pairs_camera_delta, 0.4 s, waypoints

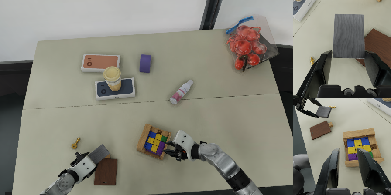R 72 179 905, -81 -1 58, 39 -75 53, 25. L -208 240 982, 43 -33 84, 64 77 -2, 47. Camera 1058, -2 -43 -90

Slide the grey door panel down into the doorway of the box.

R: position x=-52 y=-5 z=-15 rotation rx=-4.2 ry=-7.9 rz=-12.5 grip=-1 | L: position x=+41 y=-10 z=-13 rotation rx=+14.4 ry=-0.3 rz=+11.9 grip=-14
